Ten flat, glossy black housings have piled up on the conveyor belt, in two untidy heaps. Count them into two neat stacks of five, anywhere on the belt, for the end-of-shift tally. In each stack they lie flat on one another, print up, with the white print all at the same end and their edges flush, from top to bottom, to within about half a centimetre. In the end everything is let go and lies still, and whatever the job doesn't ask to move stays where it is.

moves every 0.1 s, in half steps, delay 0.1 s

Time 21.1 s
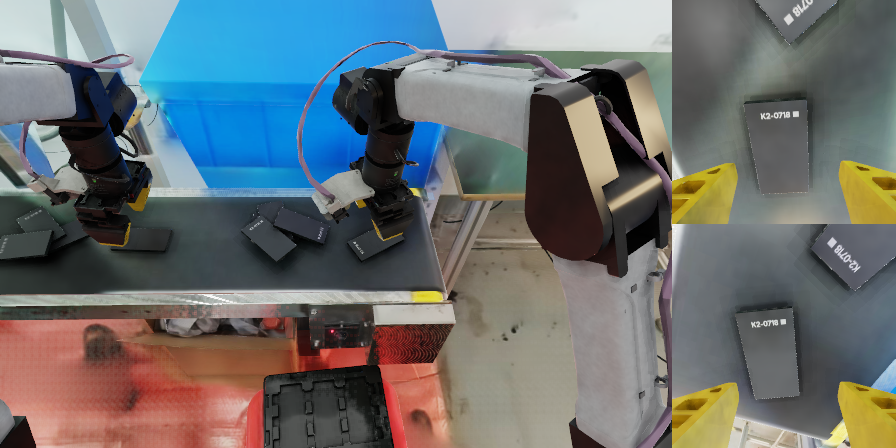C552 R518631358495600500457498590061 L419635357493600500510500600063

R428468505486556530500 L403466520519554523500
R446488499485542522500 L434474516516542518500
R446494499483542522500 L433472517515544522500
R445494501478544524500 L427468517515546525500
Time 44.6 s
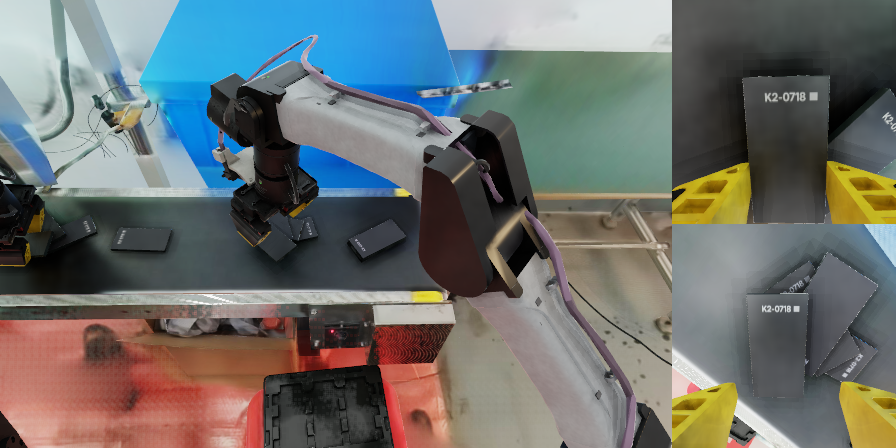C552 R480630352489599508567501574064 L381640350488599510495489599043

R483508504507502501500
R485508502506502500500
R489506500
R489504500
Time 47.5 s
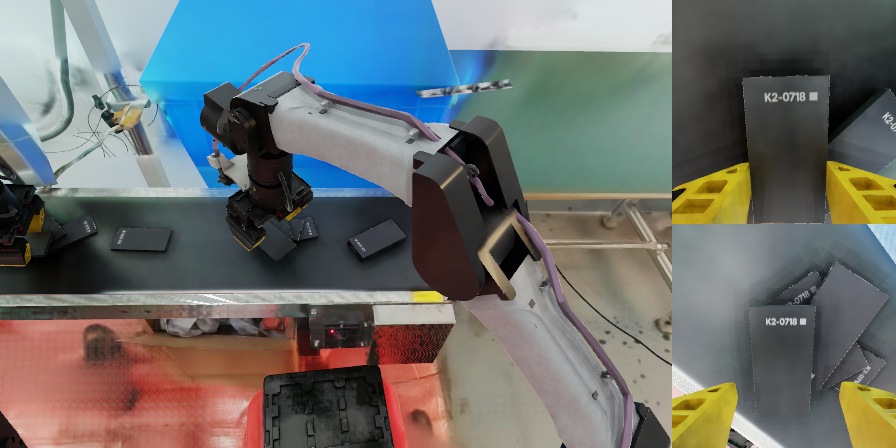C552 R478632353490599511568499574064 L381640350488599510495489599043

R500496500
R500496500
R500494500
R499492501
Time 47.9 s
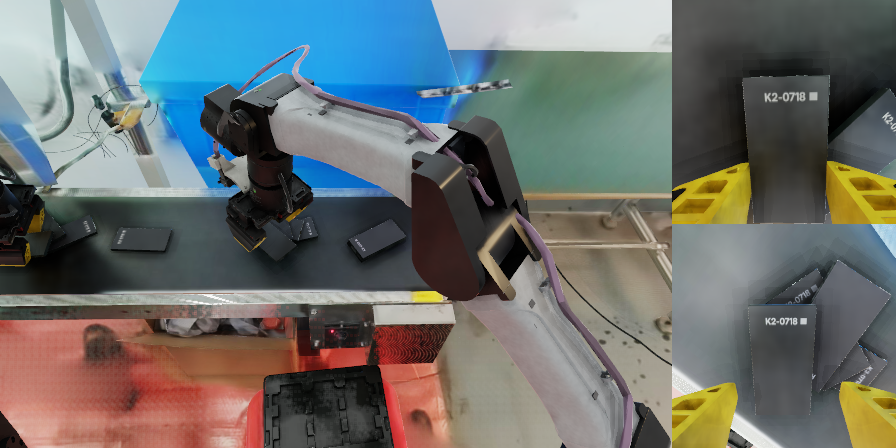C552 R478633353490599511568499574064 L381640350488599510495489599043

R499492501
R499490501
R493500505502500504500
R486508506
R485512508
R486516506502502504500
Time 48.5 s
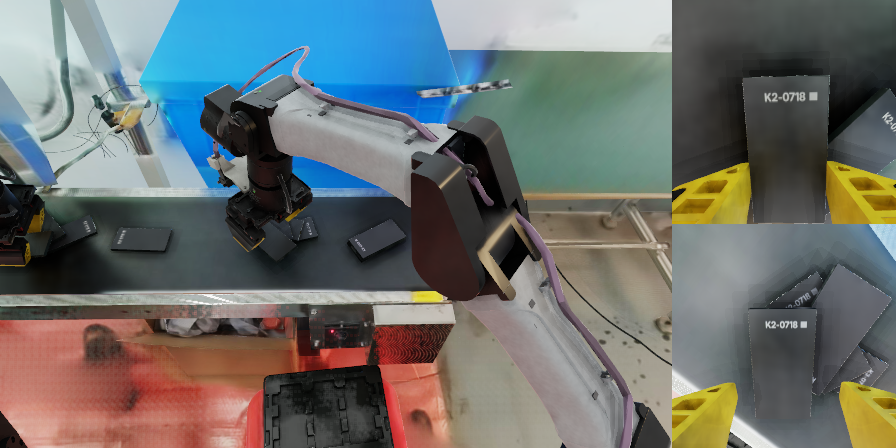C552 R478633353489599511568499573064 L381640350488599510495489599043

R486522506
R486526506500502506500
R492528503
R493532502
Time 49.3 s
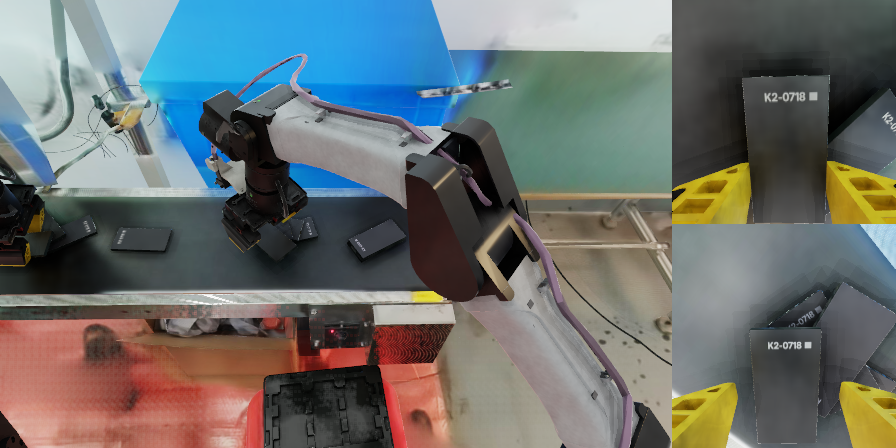C552 R475635354486598514569499573064 L381640350488599510495489599044

R499522499
R500520497
R500520497
R500520497
R500520497
R500520497
R500518497
R500518497
R500518497
R500518497
R500518497
R500518497
R498524496
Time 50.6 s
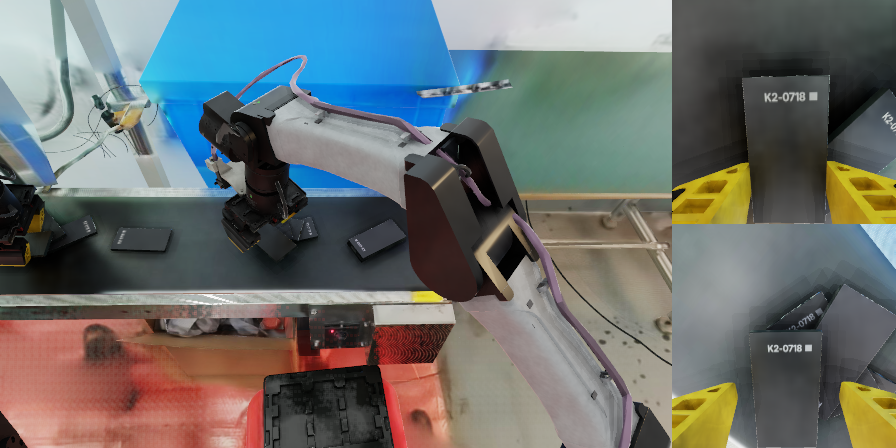C552 R475636355486598514569499573064 L381640350488599510495489599044

R500528497
R500520497
R499512499
R496506499
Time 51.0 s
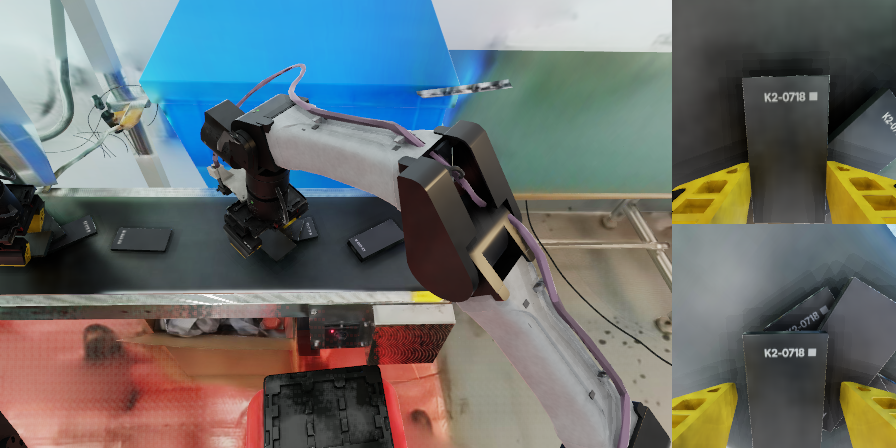C552 R476639354487598513569499573064 L381640350488599510495489599044

R497506500
R497506500
R499506499
R497506497
R497506500
R499506499
R496506499
R497506497
R499506499
R499506499
R496506499
R497506497499498501470
R499506499499498501470
R494506495497498503483
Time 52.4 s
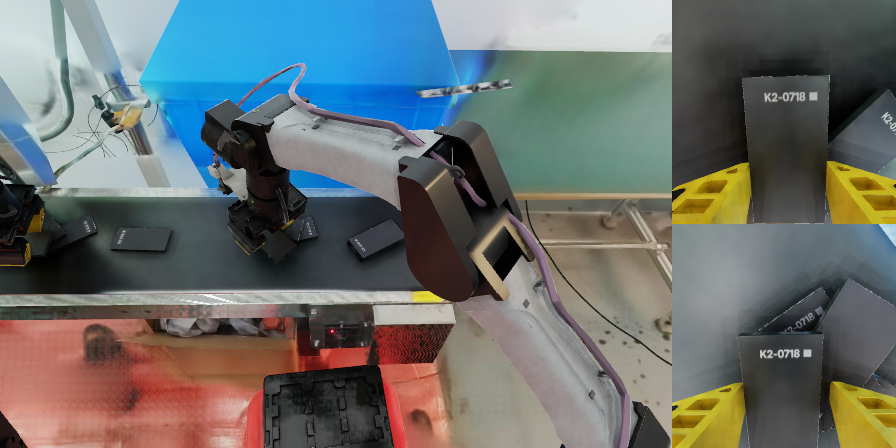C552 R476639355488598514569498572047 L381640350488599511495489599044

R495506493497498503491
R495506493497498503492
R495506493497498503492
R494494495 L501490501
R494482495 L501478501
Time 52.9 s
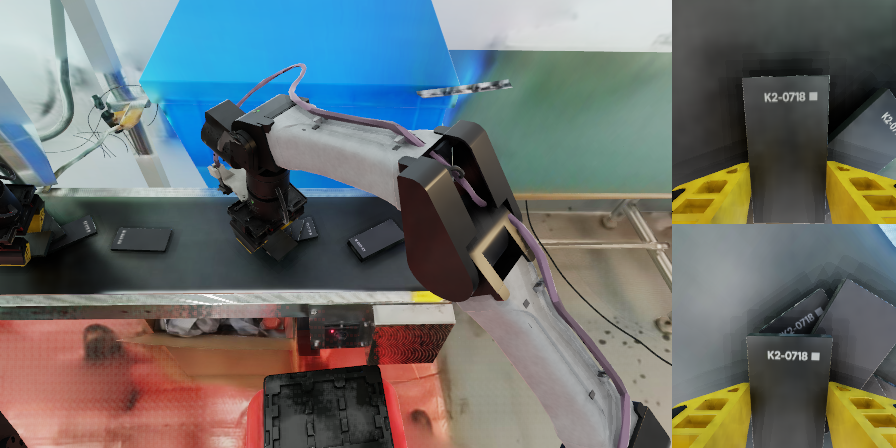C552 R476639355488598514569498572044 L381640350488599511495489599044

R497458497497496503490 L501456501
R501434499497492503490 L503438497
R519430506497480500490 L524442500494500500490
R542440511497468497490 L545454501490500502490
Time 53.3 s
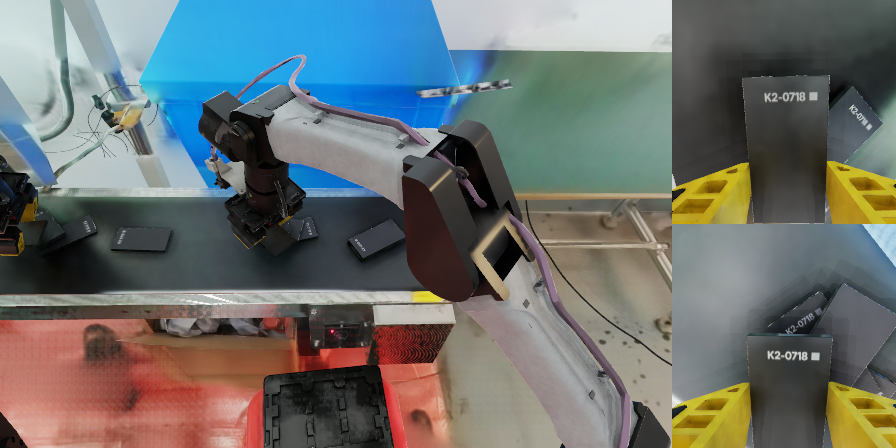C552 R475635355486598513568500573044 L380634352487598513495487599044

R560462509495460493490 L572478501486502503490
R567464513497456494490 L588494496482500505490
R563456514499456499490 L585498496483498506490
R551444512500454503490 L581496498486494509490
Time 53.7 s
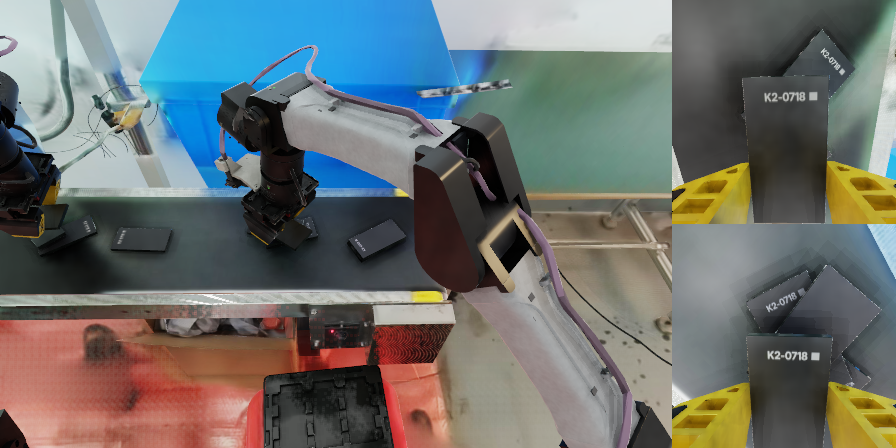C552 R482635356489599507556500583043 L392629355486598510500489599044

R544436511503454506490 L576498497486494512490
R546440507503452506490 L575504493485492513490
R548444504503452506490 L576506488486494515490
R551448503502452507490 L576512483485494516490
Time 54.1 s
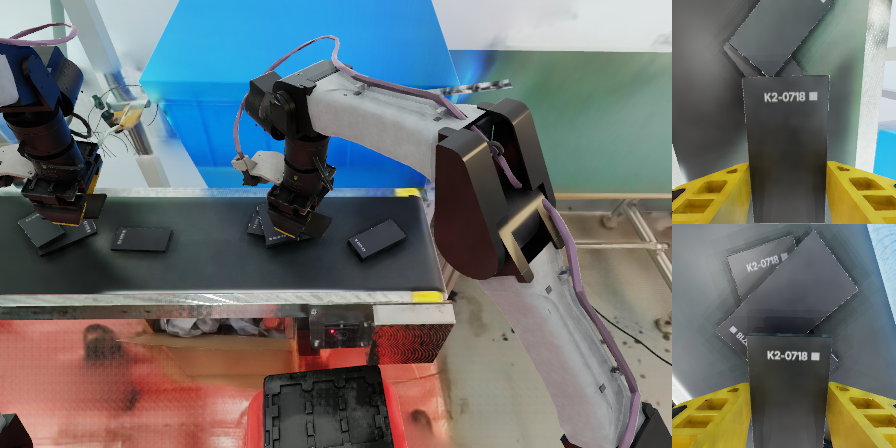C552 R490633359488599504539501592043 L407625358481598510502490600044

R550448505503454508490 L571516479484494518490
R550448505503452511490 L571514476485494519490
R550446505503450511490 L571512476487494520490
R540448504505454513490 L557512473488494519490
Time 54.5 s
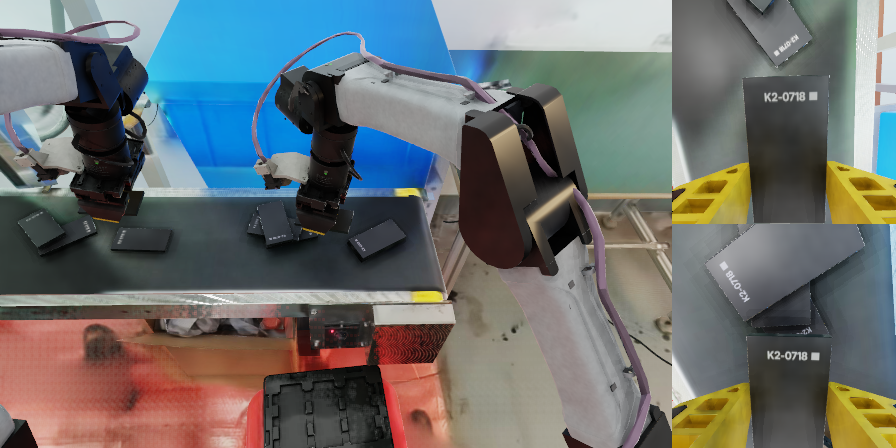C552 R498632359488599499520503598043 L421624359475596509504491600044

R544448502505450513490 L539522476488494516490
R554450498506444514490 L520532475486494512490
R561448496506440517490 L503556479483494506490
R565448494508438518490 L495574482480496501490
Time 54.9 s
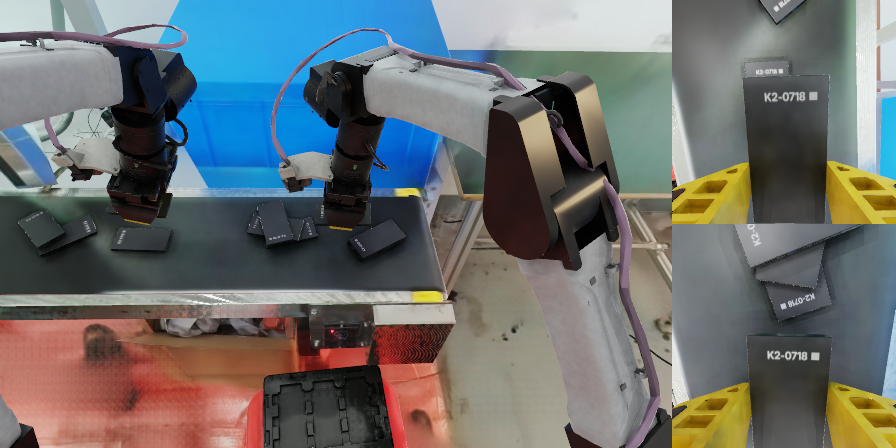C552 R507631359486599495499505600043 L431624357471595510505491600044

R561446496509436519490 L491578483480496498490
R558450490509434519490 L495576482481498497490
R553452486509436522490 L493560480484498496490
R552456482509438522490 L495546482486500498490
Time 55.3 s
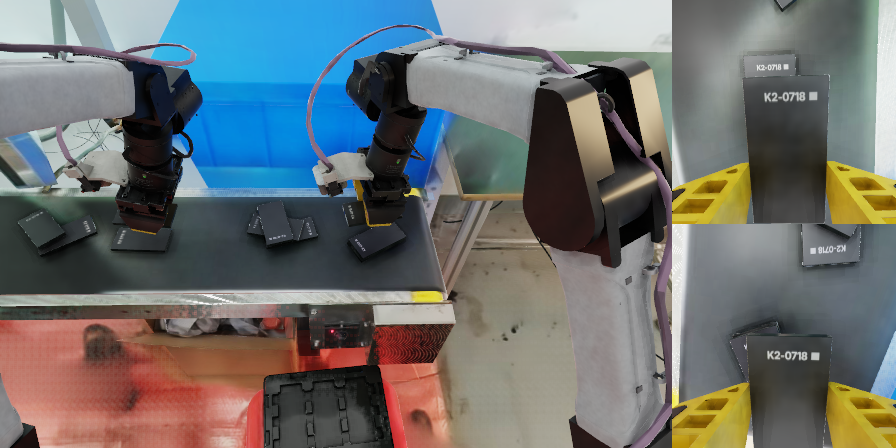C552 R518629359482598492472503596043 L431630358472596506503495600044

R538464486509448519490 L495536482487500499490
R524472489509458514490 L493536480487500499490
R508488494507472507490 L492536479486500501490
R500498494506482503490 L493536478486500501490
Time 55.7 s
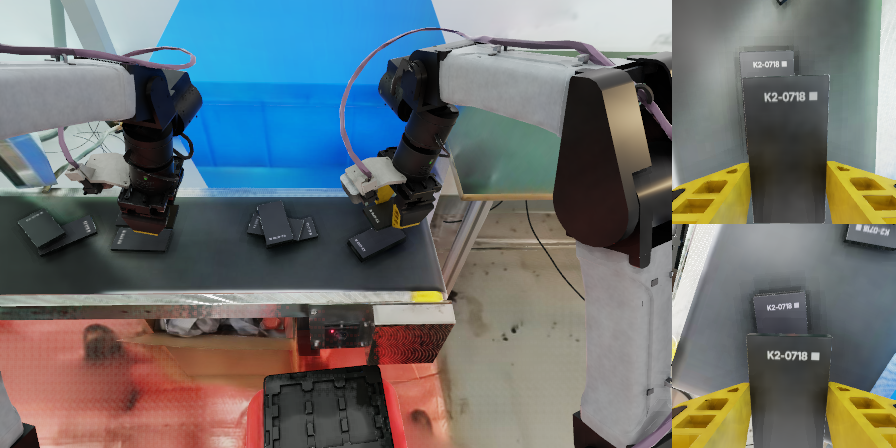C552 R525629358479597490453499588043 L431631358473596506503494600044

R497502497504490501490 L492534476486500501490
R497504497503492500490 L492534476486500501490
R500506497503494497490 L492534476485500502490
R503508497501496496490 L492532476486500501490
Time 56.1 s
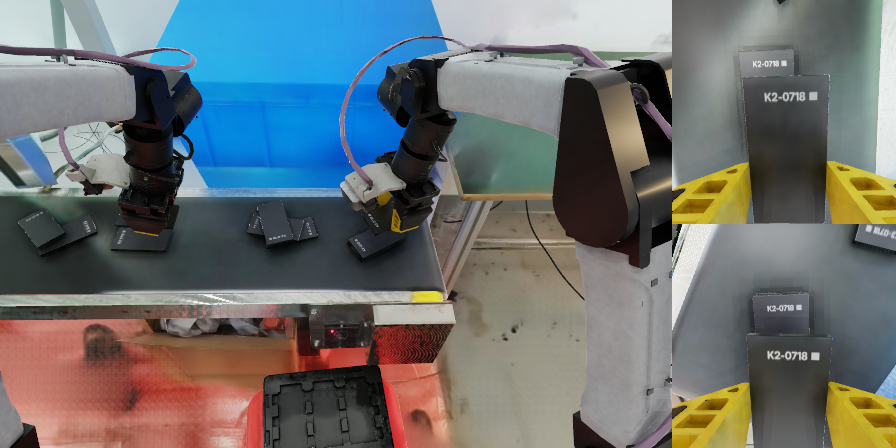C552 R524631358478597491450497586043 L432631358473596507503494600044

R504512496500496494490 L491532478486500501490
R505514494498496493490 L492532479486500501490
R505518494495496493490 L491532478486500501490
R505516491495498493490 L493532478486500501490
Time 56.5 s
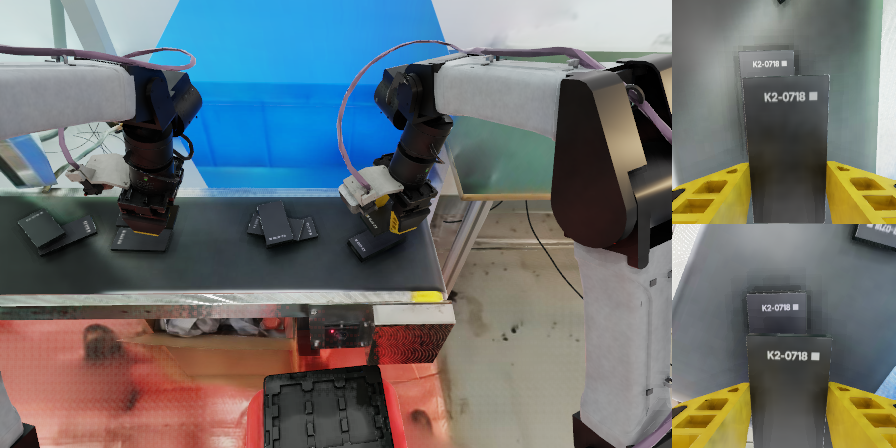C552 R524633359480598492449496586043 L431631358473596507503494600044

R505510491496498496490 L493532478486500501490
R507500493 L493532478486500501490
R507498493 L493532478486500501490
R505498491 L493532478486500501490
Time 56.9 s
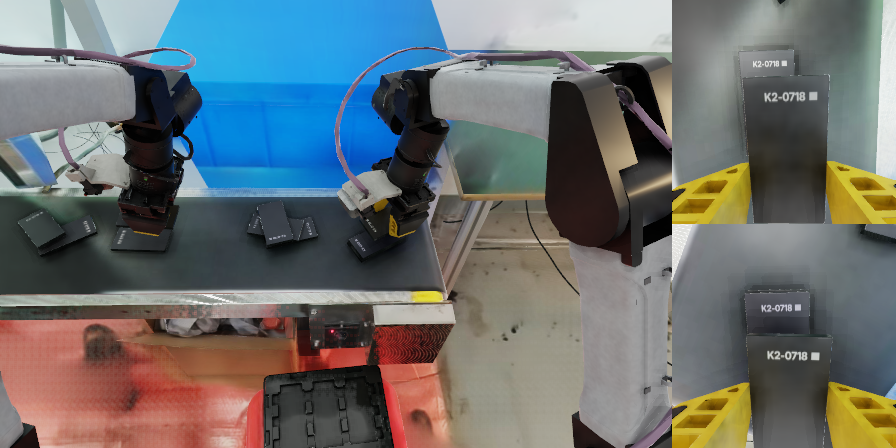C552 R524635359481598492449497586043 L431631358473596506503494600044

R505496491 L492530479486500501490
R505496491 L492522485489500500490
R507496490 L495510490493500502490
R505496491 L498502493
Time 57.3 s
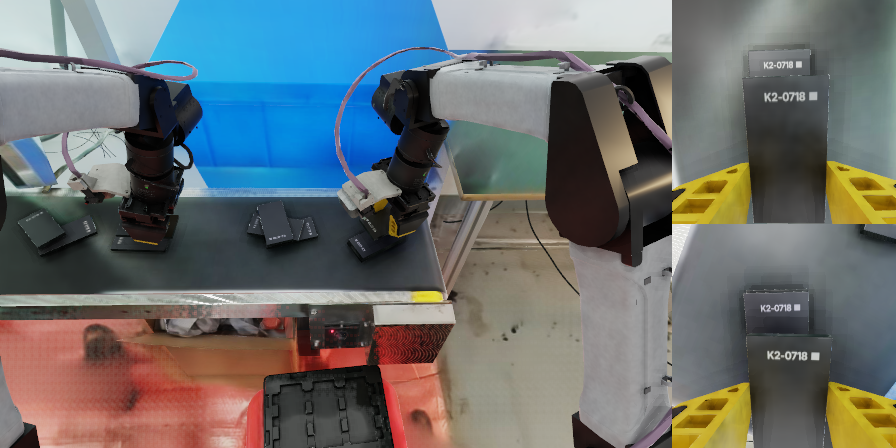C552 R524635359481598492449497586043 L431635356473596502502499600044

R507496490 L498500493
R505496491 L498500493
R507496490 L500500494
R505496491 L498500493
R507496490 L500500494
R505496491 L500500494
R505496491 L498500493
R505496491 L498500493
R507496490 L498500493
R495502485494498495490 L490506493
R486506479493496493490 L481512494
R482510475490496493490 L477514495494500500490
R485508478491498495490 L479514497
R492504485491500495490 L485514502
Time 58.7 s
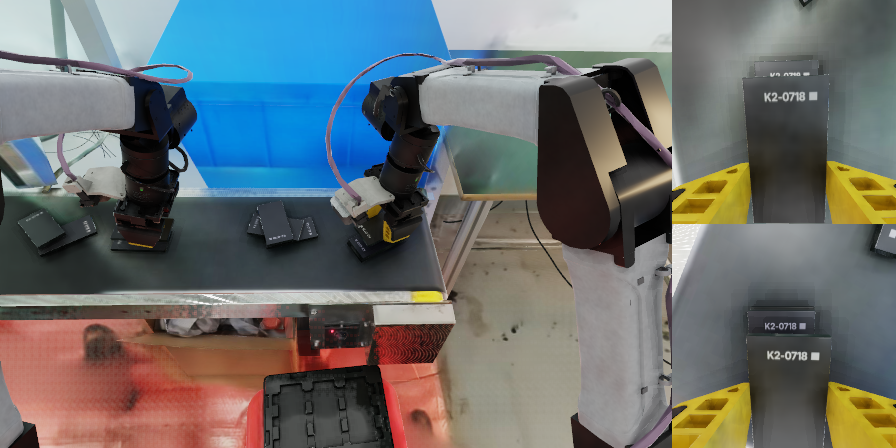C552 R521637357482598490446499584043 L428636355473596499502501600044

R495500490494502495490 L490516502
R495502490493502493490 L493518502499502499490
R495502490493500493490 L493516502
R497502492493500496490 L494516503
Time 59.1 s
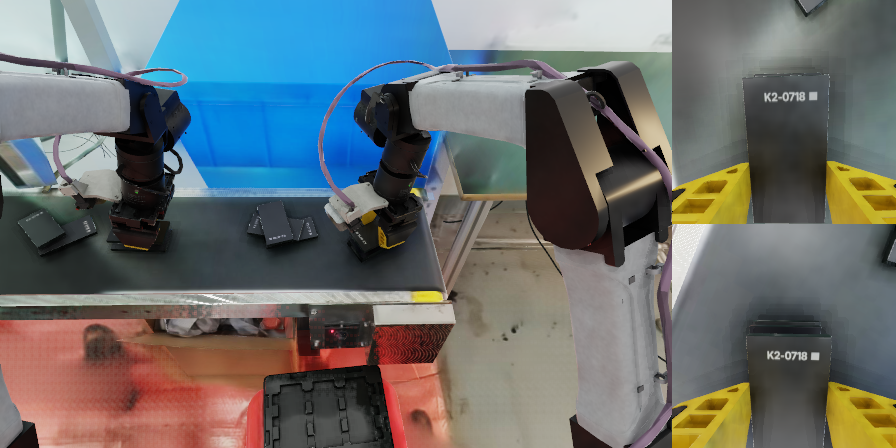C552 R520639355484598488446502584043 L426638355473596498502502600044

R501502493493500496490 L496518502499502499490
R503498494494502497490 L499514501
R503496494496502496490 L500512500
R503492494 L500506500
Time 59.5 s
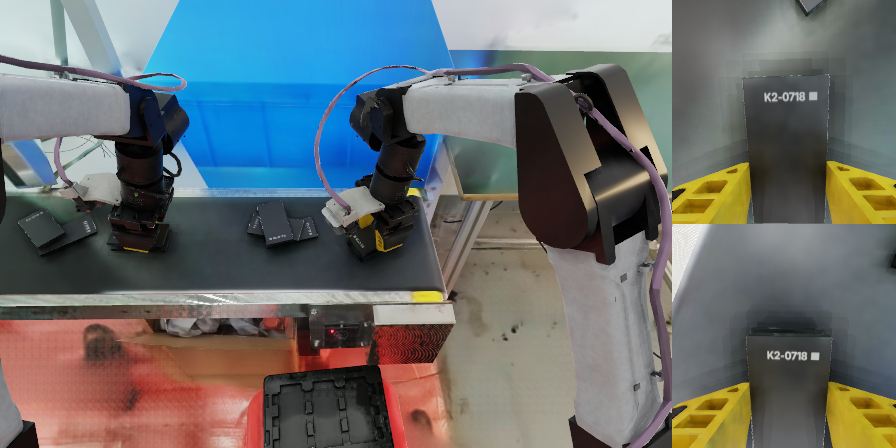C552 R519640355485598486446503584043 L426640355473596498502503600044

R503490494 L500504500
R504490496 L500504500
R504490496
R504490496
R504490496
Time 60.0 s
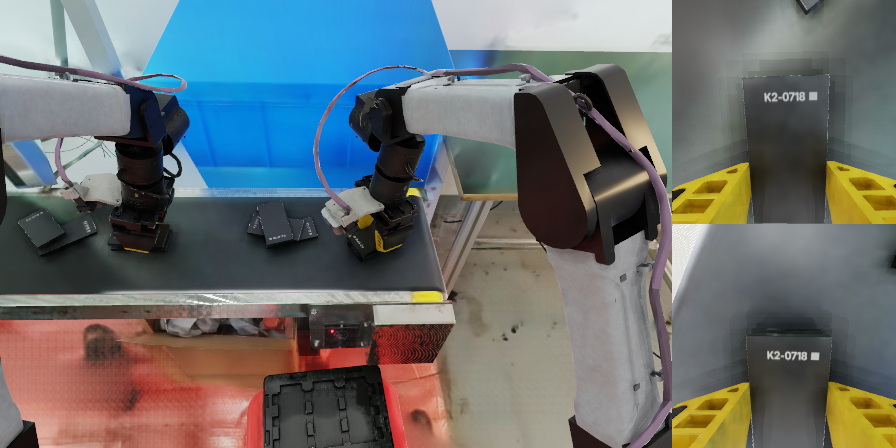C552 R519640355485598486446504584043 L426640355473596498502503600044

R504490496
R503492497
R503496497
R503498497
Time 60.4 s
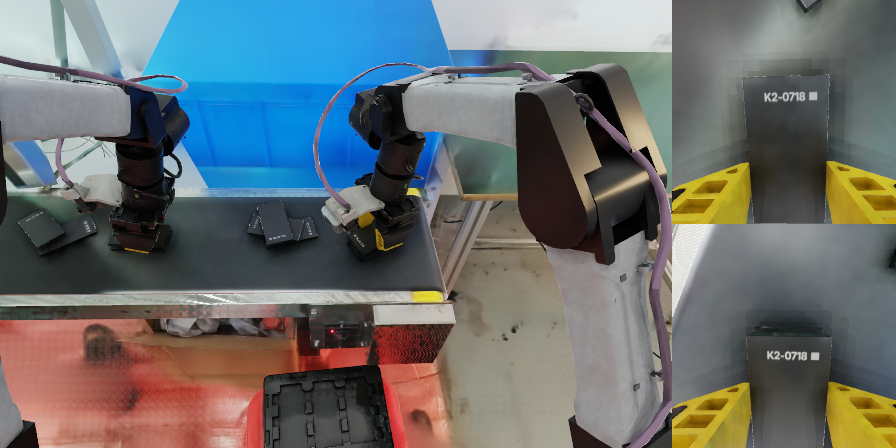C552 R519639355486598486446504584043 L426640355473596498503503600044

hold
hold
hold
hold
R500500500499500501522 L500500500500500500521
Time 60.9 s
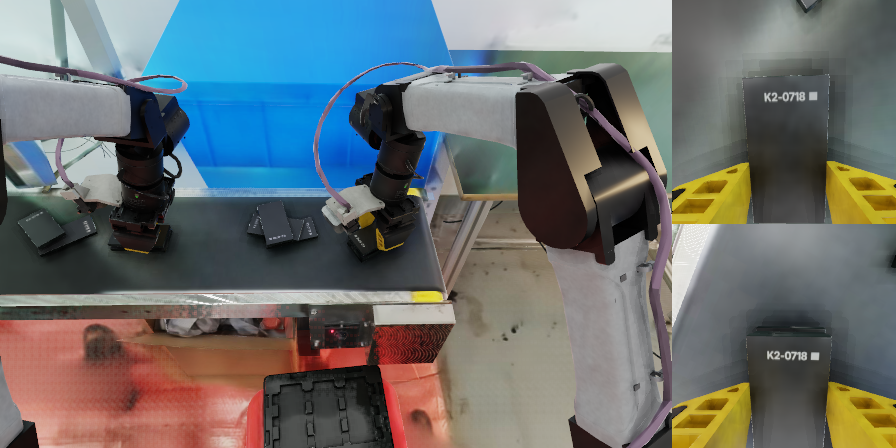C552 R520639354486598485446505584043 L426640355473596498503503600044

R500500500499500501522 L500500500500500500521
R500500500500500500515 L500500500500500500515
hold
hold
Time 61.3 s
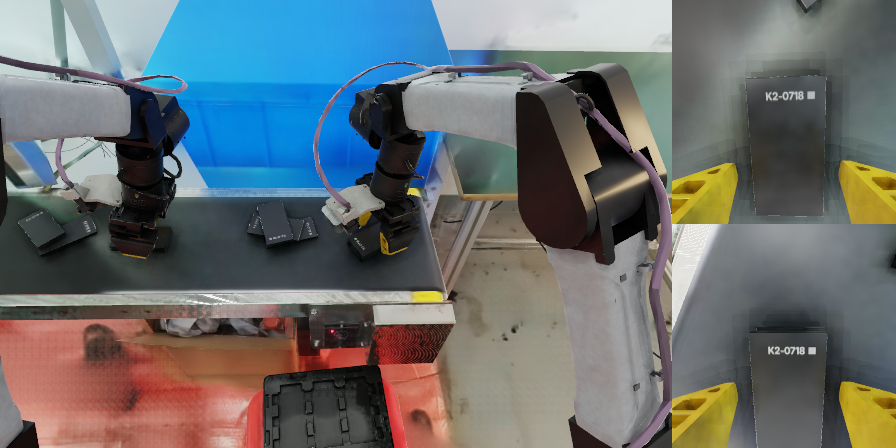C552 R520639354486598485446505584064 L426640355473596498503503600063

hold
R500492500 L499488501
R500482500 L499478501
R496460502 L499454501
R493442502500502500500 L500432503
R472438507508510497500 L488428508501508499500
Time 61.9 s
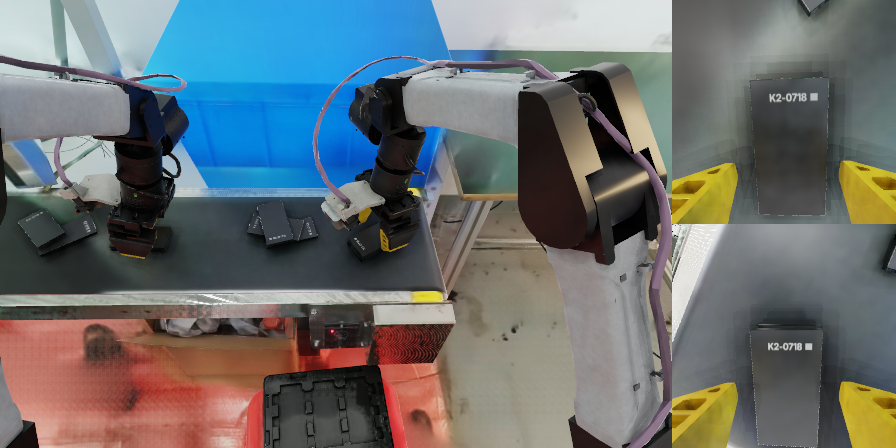C552 R519636355486598485446505584064 L425639355473596497502504600063

R452442508512516492500 L472432510504514498500
R431454507517524491500 L445444512504528498505
R421464512521530492500 L427450520507538498505
R451486509512526492500 L446456518508534500500
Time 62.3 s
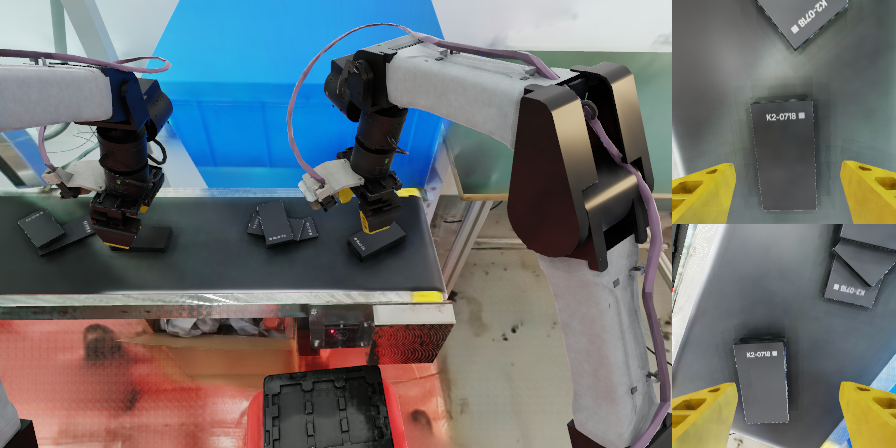C552 R510626357487599494451499587064 L420635356474596497509505599067

R468500508510526493500 L444462519510538501500
R476500511510524495500 L440464524513544501500
R484496512508518497500 L451466523514538502500
R488494513504544501500 L439462525516540506500
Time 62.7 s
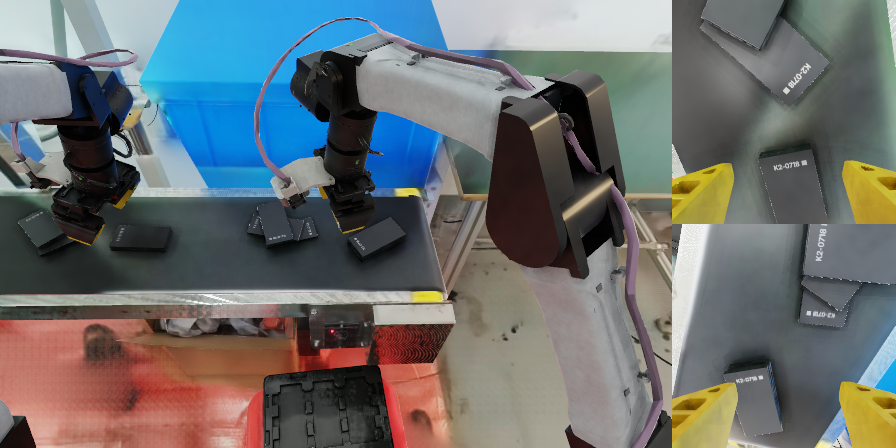C552 R503626357490600500461496592064 L410633357475597501525506597068

R491496510500568503500 L432458527517544508500
R496500507497566503500 L444460525516540506500
R498500509494588503500 L435456524517540511500
R496500507493610505500 L429454524516544515500
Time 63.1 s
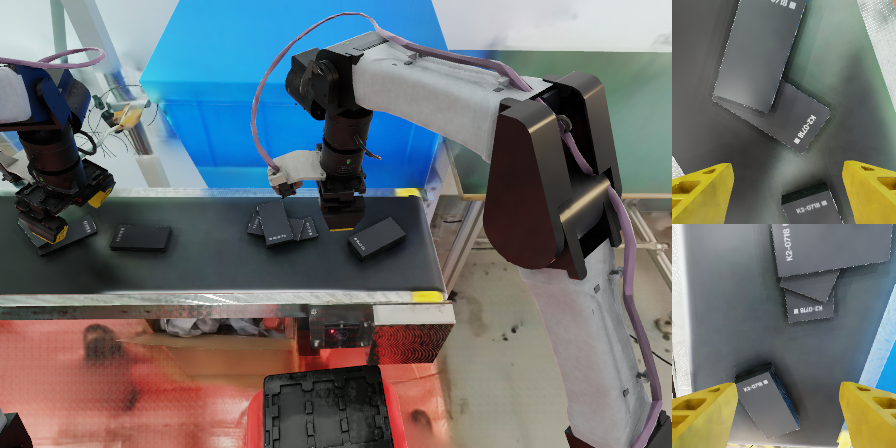C552 R502625357491600502486497599064 L399633357474596506540505591068

R496500507493598505500 L444456522515538514500
R495500509492614506500 L433452520515540516500
R495500509489630506500 L429450519515544519500
R495500509493604505500 L446454518515534516500
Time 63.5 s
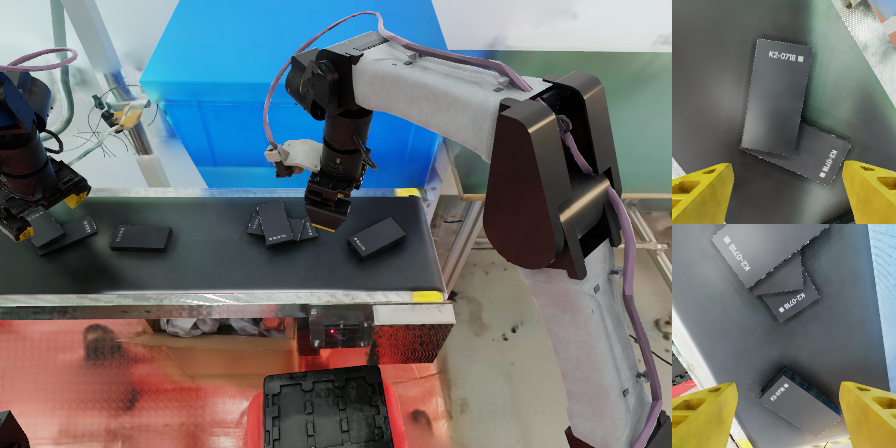C552 R503625357491600502536502593064 L389632356472595511555507583068

R495500509493602505500 L457460520516528512500
R495500509493602505500 L471468525516524509500
R466490510503588508500 L485484525516520504500
R437482513513570509500 L494496527516514501500
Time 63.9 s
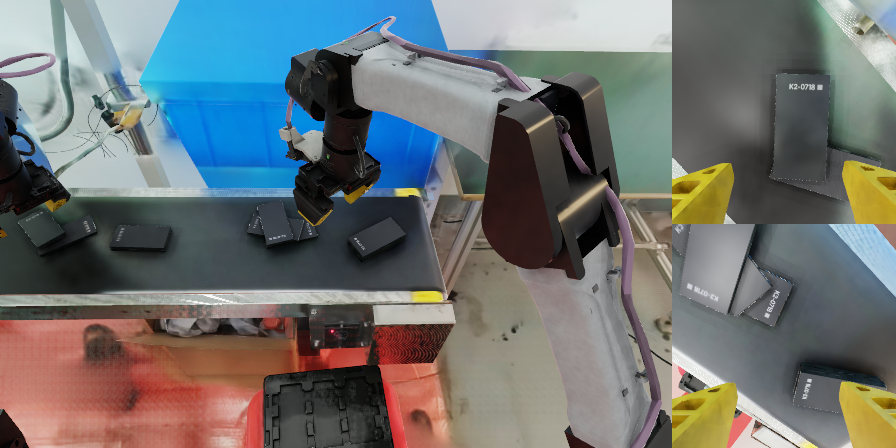C552 R502625357491600501577506564064 L382632356471594515565508575068

R420478513522550509500 L494500527517508499500
R408478511526542510500 L496500529515506498500
R411482511526540510500 L497500527514506497500
R417484519527538512500 L495502526513504498500
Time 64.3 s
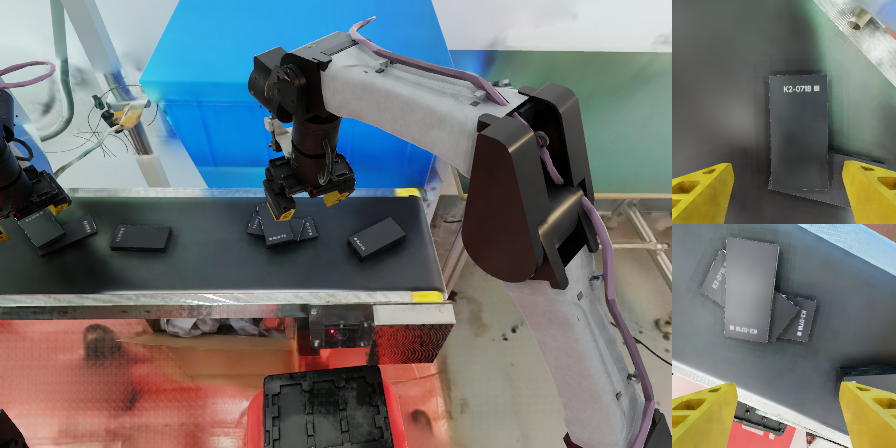C552 R491622355490599509590505544064 L382634356473595518568506573068

R440506527526530507500 L497502521511504500500
R464524530521522503500 L499500518508502500500
R483536533516516501500 L499494518510502501500
R489540533513510498500 L498490520510500501500
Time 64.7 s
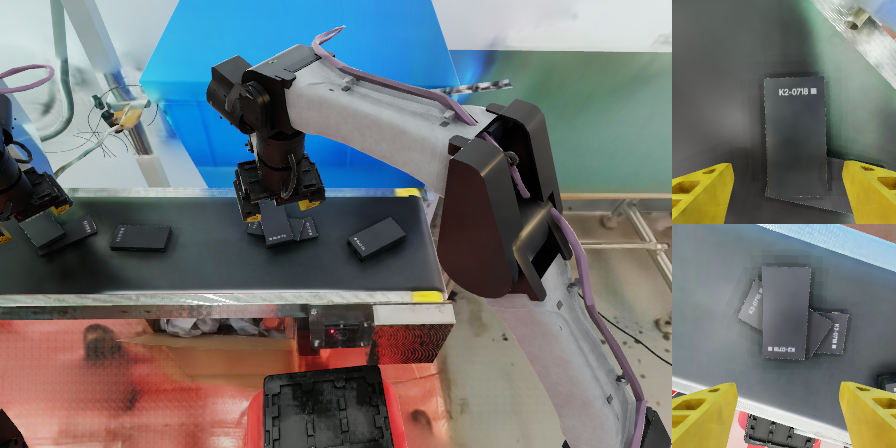C552 R482623355490598518594503534064 L382635357475595520569504572068

R493536529511508500500 L497490519509500502500
R493530526511506500500 L497490519509500502500
R490522523511504500500 L497490519509500502500
R488520522511504500500 L497490519509500502500
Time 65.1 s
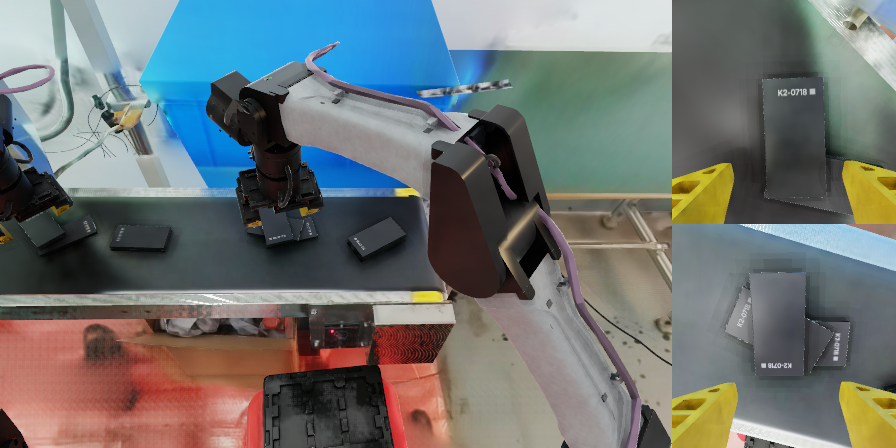C552 R482628356493598519595501530064 L382635357475595520569503572068

R488524519510502501500 L497490519509500502500
R485520519511502502500 L497490519509500502500
R487512520511502502500 L498490517507500501500
R489510517511502502500 L499490513506500500500
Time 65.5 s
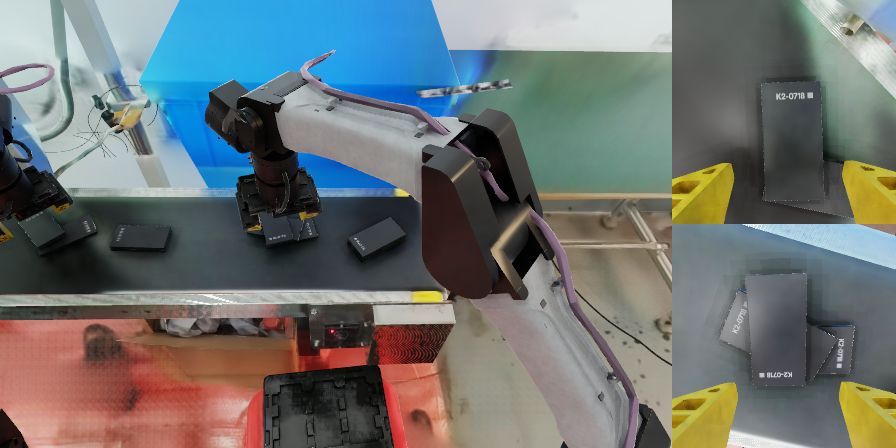C552 R482631357495598520596499530064 L381635358474594521569503572068

R491510516510502501500 L499492510
R491508516509500502500 L500492508
R492506514509500502500 L499492510
R494506516509500502500 L498492509
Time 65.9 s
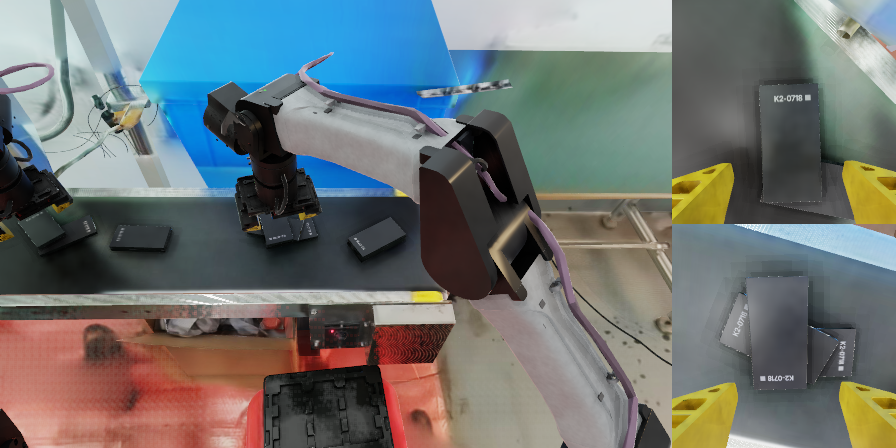C552 R481631357495598521596499529064 L381635358474594522569502572068

R494506516509500502500 L498492509
R494506516509500502500 L498492509
R494506516509500502500 L498492509
R494506516507500501500 L498492509
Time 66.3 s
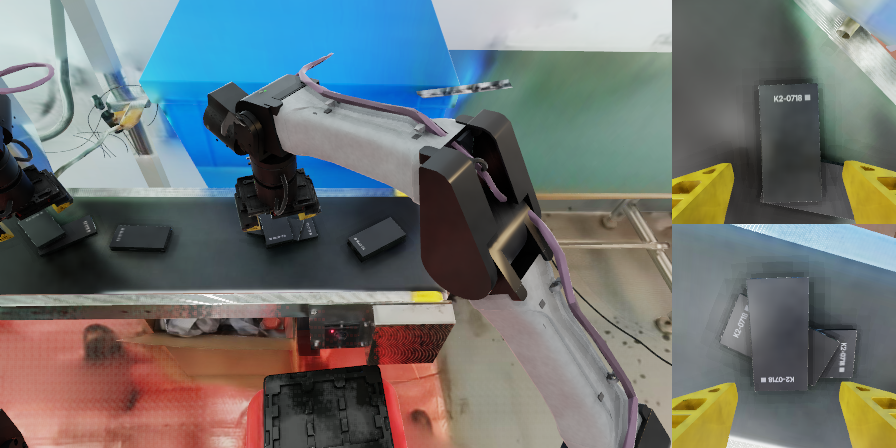C552 R481632357495598521596499529064 L381635358475594522570502572068

R495504514507500501500 L499492507
R495504514507500501500 L499492507
R495502514509500502500 L499494507
R494502516509500502500 L497494506
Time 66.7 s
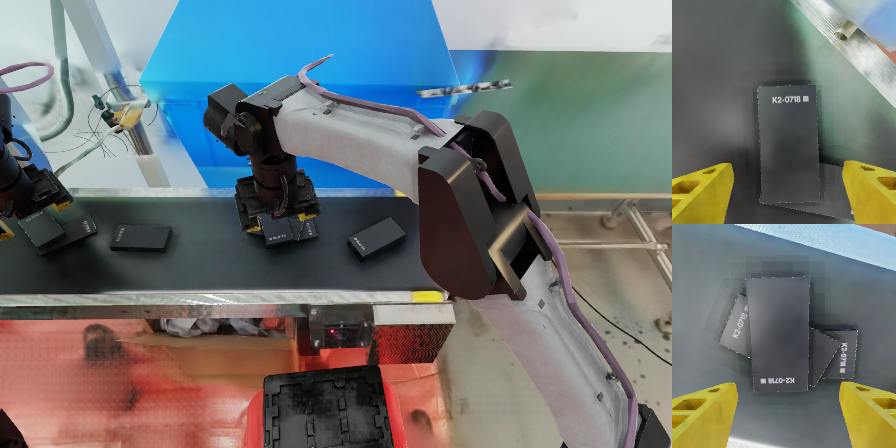C552 R481632357495598521596499529064 L381635358475594522570502572068

R495502514509500502500 L497494506
R494502516509500502500 L499494504
R494502516509500502500 L499494504
R494500516509500502500 L499496504
R494500516509500502500 L499496504
R494500516509500502500 L499496504
R494500516509500502500 L499494504
R494500516509500502500 L499496504
R493502513507500501500 L499496504
R498502509 L500496503
R499502504 L500496503
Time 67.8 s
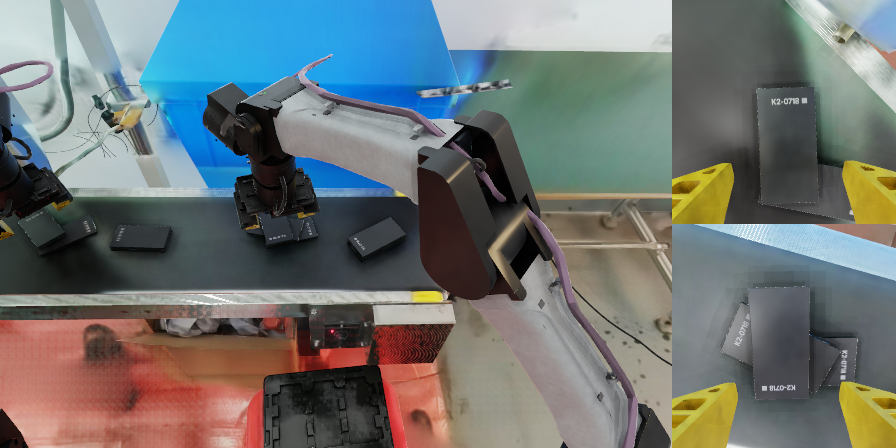C552 R481632358494597524596499529064 L381635359475594523570501572068

L500496503
L500496503
L500496503
L500496503
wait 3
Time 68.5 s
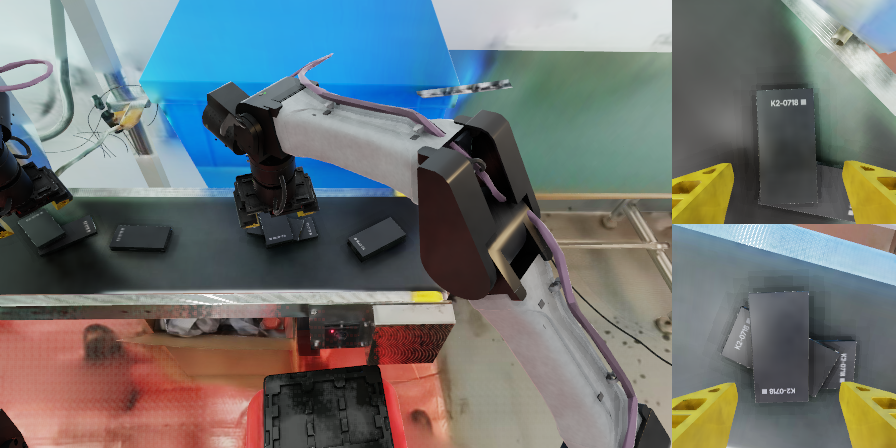C552 R480632359494597525596498529064 L381634359475594523570501572068

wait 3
R495512514 L499508501502500504500
R491520524499500501500 L499516504500500506500
R489522533 L497520503502500507500
R493508529 L496524496499498507500
R495498523497500503500 L498530493496498507500
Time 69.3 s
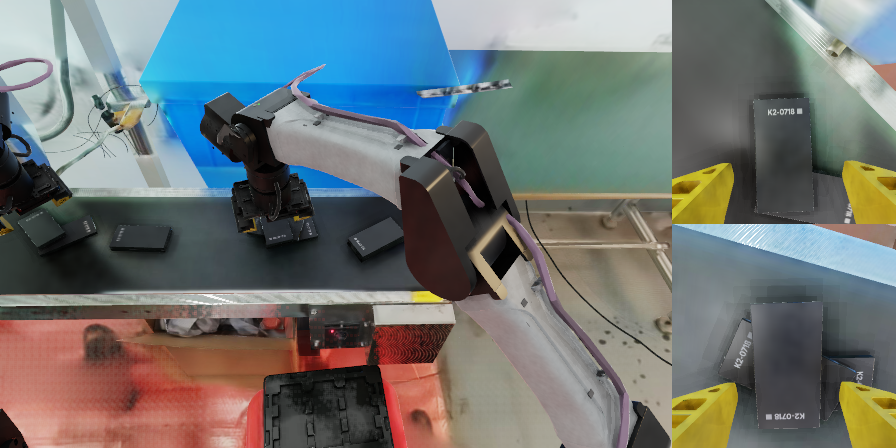C552 R478637361495597524596498529064 L380634361473593526569500572068

R498494520 L501532490496498507500
R499498518 L501534490496498507500
R502504513 L501532487496498507500
R503502508496498502500 L501526490495498506500
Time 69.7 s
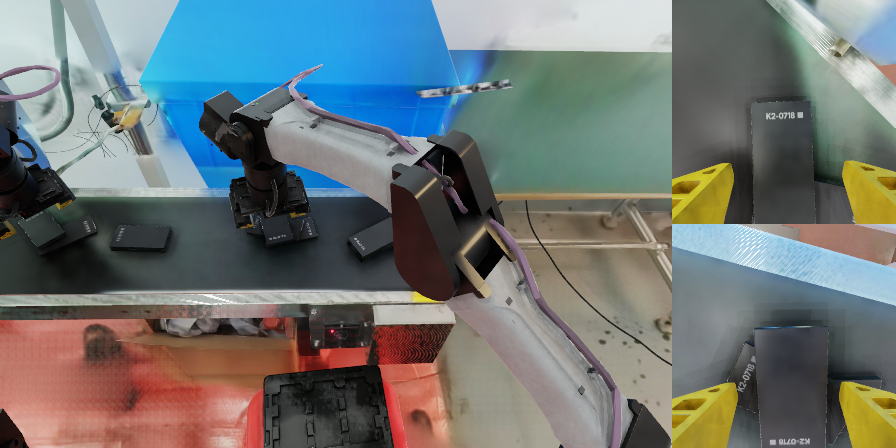C552 R477639364494597525596498529064 L380637361471592526569502572068

R503500506494498503500 L501528490495498506500
R502500507496498504500 L501530490496498504500
R502500507 L500528489496498504500
R502500507 L501526487496498504500
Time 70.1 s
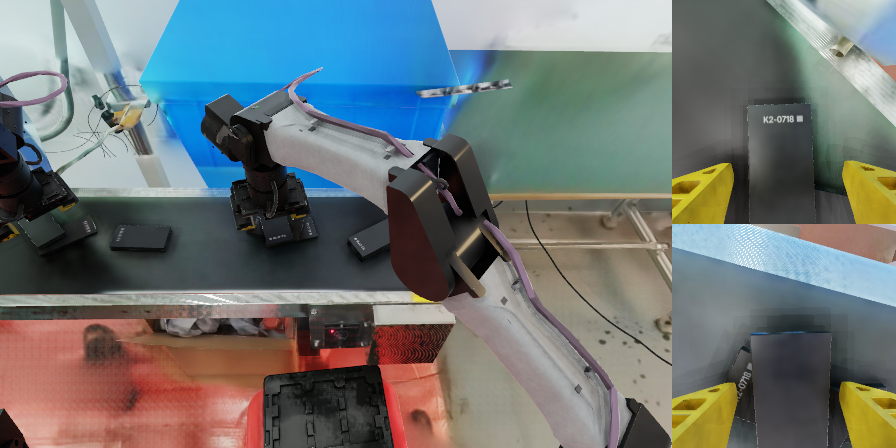C552 R477640364495597524596498529064 L380639361470592526569502572068

R502500507 L501520487494498503500
R502500507 L501518487
R502500507 L502518486494498503500
R502498507 L502516486494498503500
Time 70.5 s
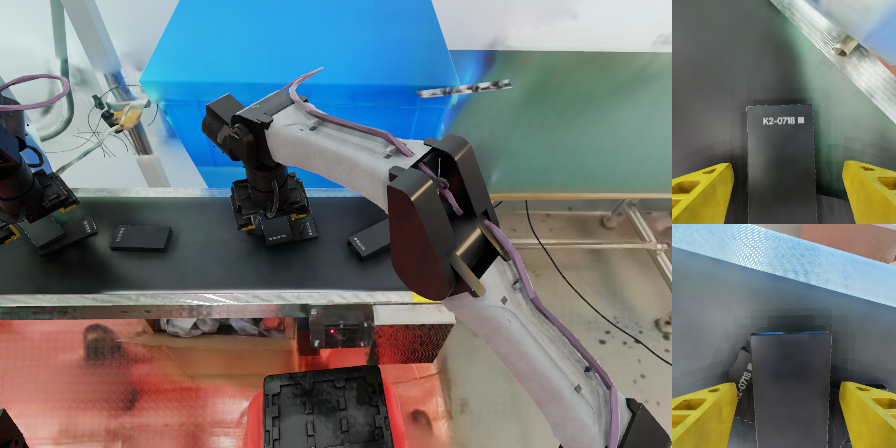C552 R477640364494597523596499529064 L380639361469591526569503572068

R500498506 L501516487
R502498504 L502516486
L502516486
L502516486
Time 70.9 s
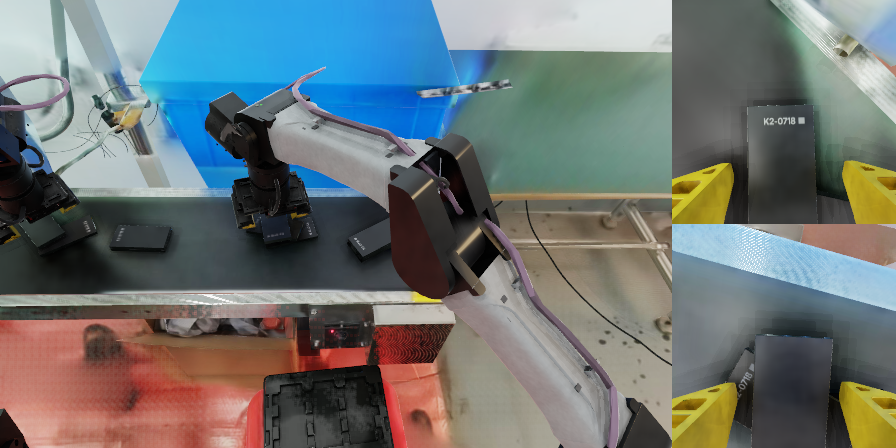C552 R477640365493597523596500529064 L380639361469591526569503573068

L502516486
L502516486
L502514489
L502512491
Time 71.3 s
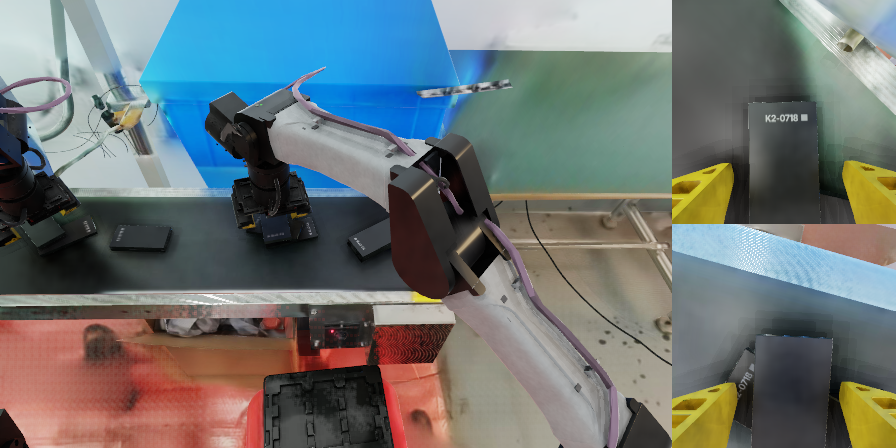C552 R477640365493597523596500530064 L380640361468591525568504573068

L500506497
hold
hold
hold
R500498500500500500470
